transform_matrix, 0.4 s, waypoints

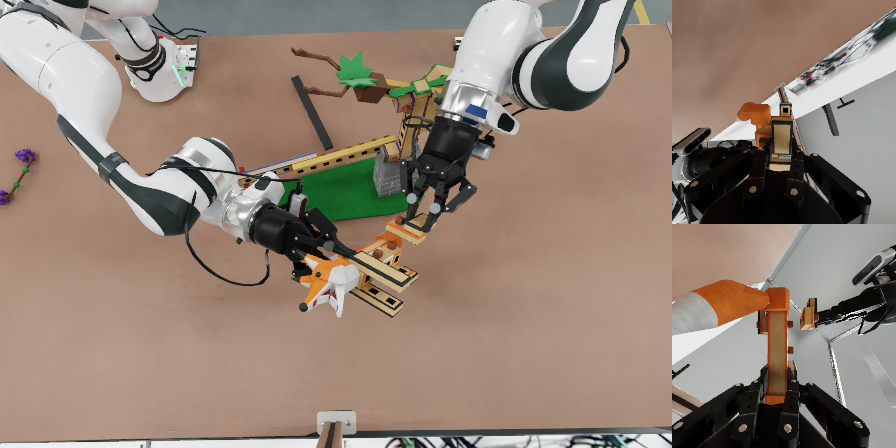R 698 38 397, 48 87 13, -65 25 71, 31. L 631 164 405, 78 -35 -53, 55 78 30, 31. Camera 867 30 1046, -34 -1 -94, 2 100 -2
right matrix: -0.586 -0.653 0.479 0.698 0.431 0.250 0.867 0.038 -0.686 0.715 0.135 0.397; gripper: 0.031
left matrix: -0.303 0.552 0.777 0.631 0.527 0.777 -0.346 0.164 -0.794 0.304 -0.526 0.405; gripper: 0.031

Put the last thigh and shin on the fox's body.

right matrix: -0.586 -0.653 0.480 0.698 0.431 0.251 0.867 0.039 -0.686 0.715 0.134 0.398; gripper: 0.000
left matrix: -0.306 0.533 0.789 0.642 0.517 0.789 -0.333 0.164 -0.800 0.306 -0.517 0.412; gripper: 0.000
